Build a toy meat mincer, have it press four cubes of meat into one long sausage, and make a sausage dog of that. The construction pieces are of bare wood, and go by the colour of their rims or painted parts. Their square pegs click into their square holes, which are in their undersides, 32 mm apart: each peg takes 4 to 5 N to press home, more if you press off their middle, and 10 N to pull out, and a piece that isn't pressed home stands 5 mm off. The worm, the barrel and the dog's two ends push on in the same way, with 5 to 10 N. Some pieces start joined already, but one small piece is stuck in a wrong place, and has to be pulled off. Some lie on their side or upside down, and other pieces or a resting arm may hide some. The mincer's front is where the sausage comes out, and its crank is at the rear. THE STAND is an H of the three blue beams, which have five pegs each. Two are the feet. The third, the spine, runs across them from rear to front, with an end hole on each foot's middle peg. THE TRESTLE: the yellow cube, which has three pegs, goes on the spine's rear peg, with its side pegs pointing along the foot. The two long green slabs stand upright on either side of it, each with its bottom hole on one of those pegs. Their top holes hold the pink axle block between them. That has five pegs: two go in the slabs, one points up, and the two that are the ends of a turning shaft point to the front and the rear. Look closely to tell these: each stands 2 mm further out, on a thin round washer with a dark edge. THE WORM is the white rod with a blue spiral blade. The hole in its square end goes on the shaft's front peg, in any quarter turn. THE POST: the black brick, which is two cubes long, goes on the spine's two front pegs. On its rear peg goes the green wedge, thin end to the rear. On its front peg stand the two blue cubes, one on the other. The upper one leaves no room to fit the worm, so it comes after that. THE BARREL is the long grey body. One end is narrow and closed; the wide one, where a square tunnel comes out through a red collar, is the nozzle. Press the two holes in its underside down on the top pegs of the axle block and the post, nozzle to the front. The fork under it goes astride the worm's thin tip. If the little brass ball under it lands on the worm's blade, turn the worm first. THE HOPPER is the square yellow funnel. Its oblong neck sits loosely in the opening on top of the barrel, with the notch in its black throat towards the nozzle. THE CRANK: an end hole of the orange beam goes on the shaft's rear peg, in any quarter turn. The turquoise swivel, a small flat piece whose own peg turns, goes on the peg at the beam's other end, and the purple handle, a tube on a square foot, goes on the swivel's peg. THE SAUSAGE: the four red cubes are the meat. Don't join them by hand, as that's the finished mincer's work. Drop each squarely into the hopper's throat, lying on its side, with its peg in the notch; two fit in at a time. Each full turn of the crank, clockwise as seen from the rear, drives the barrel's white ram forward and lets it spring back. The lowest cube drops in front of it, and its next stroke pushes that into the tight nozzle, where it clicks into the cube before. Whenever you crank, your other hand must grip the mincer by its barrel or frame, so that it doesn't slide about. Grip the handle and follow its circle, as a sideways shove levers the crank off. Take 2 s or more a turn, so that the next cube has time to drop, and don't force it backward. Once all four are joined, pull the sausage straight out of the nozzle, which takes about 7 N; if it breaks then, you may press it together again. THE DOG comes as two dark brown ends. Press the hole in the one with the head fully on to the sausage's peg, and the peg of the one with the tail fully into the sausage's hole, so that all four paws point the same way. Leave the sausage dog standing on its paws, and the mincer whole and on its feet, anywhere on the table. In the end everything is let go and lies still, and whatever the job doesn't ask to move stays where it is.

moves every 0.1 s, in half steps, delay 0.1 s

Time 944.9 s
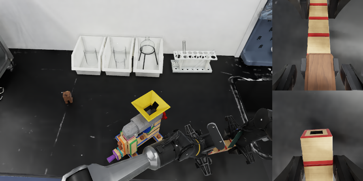C551 R586673328484598512526516405031 L562666319557577528525516405055

R510496504 L498494496
R510496504 L496492496
R510496504504500496490 L486480491502500500500
R510496506 L477470487
